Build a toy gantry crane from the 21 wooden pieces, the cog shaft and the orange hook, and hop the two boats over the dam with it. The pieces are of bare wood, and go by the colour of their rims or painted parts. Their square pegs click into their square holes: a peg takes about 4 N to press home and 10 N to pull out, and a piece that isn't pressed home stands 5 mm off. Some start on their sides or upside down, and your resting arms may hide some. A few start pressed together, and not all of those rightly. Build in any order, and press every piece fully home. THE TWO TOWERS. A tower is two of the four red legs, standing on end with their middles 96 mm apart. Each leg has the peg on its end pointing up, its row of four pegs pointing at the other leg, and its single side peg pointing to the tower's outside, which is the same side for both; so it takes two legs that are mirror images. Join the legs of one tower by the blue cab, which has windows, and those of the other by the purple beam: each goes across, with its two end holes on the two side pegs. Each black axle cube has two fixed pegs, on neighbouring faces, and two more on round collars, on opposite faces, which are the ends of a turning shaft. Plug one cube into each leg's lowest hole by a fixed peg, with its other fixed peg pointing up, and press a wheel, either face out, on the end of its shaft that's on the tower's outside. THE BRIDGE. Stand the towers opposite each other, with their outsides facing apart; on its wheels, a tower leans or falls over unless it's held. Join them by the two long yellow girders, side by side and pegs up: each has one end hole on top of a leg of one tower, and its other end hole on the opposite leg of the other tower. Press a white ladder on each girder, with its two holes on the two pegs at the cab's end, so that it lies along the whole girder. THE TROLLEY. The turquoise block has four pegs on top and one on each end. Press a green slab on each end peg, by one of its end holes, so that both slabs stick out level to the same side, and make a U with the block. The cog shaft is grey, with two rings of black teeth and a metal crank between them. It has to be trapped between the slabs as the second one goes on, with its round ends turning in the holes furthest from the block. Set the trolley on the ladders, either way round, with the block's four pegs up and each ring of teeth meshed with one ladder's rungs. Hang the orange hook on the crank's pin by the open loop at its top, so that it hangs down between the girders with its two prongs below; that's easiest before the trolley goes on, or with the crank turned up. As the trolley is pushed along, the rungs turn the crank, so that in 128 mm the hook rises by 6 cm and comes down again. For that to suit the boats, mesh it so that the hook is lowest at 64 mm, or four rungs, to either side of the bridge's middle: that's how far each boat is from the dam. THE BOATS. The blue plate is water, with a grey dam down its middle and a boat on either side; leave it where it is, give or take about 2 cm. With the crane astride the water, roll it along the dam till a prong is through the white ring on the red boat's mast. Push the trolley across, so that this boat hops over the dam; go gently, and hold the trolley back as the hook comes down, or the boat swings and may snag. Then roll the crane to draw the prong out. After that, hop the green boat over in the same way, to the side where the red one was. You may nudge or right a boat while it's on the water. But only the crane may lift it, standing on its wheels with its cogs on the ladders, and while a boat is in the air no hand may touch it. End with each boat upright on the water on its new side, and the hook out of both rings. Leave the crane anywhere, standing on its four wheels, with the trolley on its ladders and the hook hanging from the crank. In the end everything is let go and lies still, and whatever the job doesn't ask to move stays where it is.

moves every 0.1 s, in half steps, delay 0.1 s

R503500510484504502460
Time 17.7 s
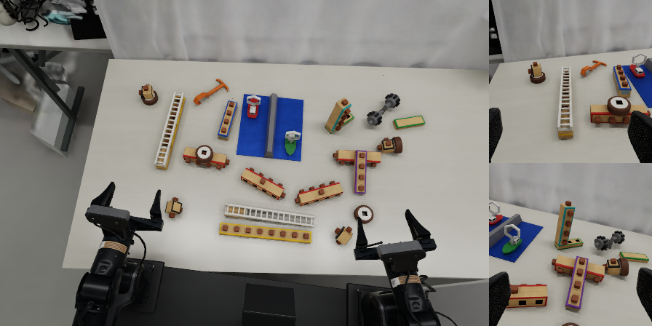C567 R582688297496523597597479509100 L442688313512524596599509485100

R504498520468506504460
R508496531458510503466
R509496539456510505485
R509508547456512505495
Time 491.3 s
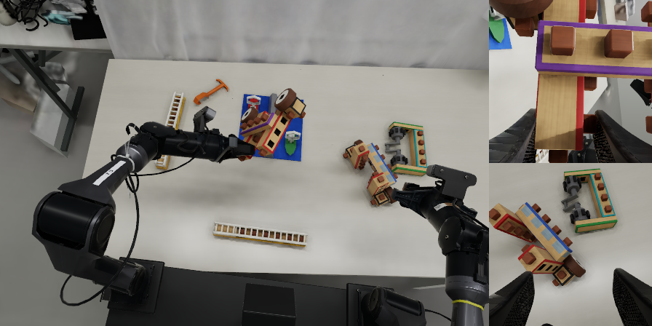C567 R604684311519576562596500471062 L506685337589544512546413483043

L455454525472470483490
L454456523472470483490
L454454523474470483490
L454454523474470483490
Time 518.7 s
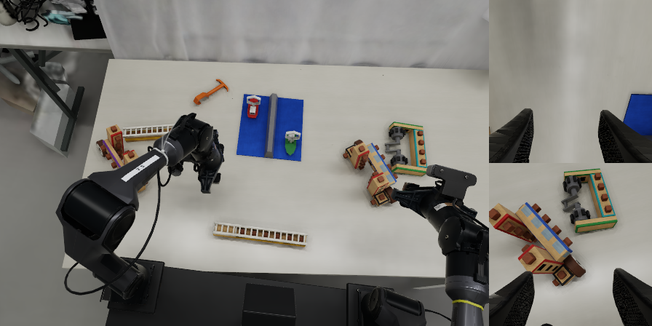C567 R604684311519576562596500471062 L486712331515599502510497599051

L522502415497504490500
L519502437497502492500
L515504436495502493500
L512506428495502493500
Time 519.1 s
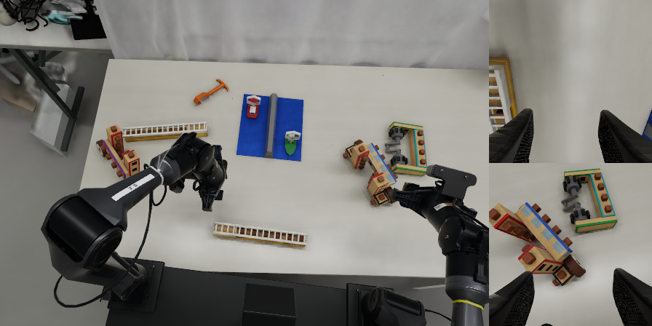C567 R604684311519576562596500471062 L489711320518598501513497599051

L510506414495504491500
L509506437495502493500
L509522441495500493500
L509534441495498493500
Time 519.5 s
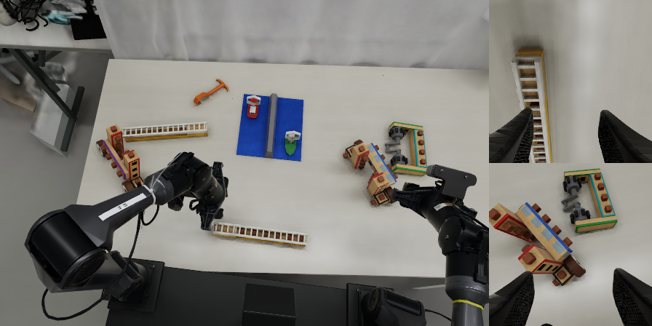C567 R604684311519576562596500471062 L490712309521598499517498599051

L509540437495498493500
L508532451495498494500
L511534471495496494500
L511534487496494496500
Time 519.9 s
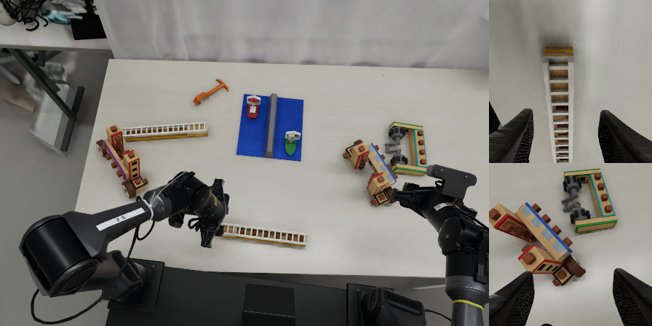C567 R604684311519576562596500471062 L491717300524597497517499598051

L509536493498494498500
L507538493
L505536491
L503532492
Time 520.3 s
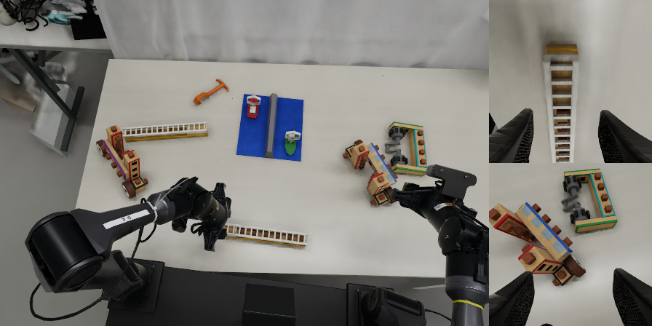C567 R604684311519576562596500471062 L493721299526597498515497599051

L501530492494496503500
L501530492494496503500
L501530492
L499524494
